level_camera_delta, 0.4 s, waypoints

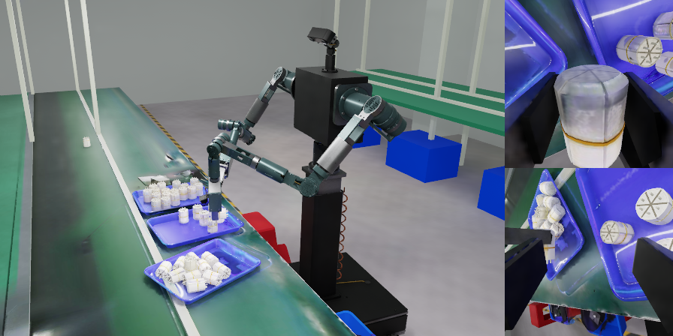R -137 702 1735, -26 67 -70, -9 70 71, 57. L -139 748 1561, -3 96 27, -10 -27 96, 38. Camera 884, 0 34 94, 100 0 0

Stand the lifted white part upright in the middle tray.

R500500500500500500499 L500502559532417468489
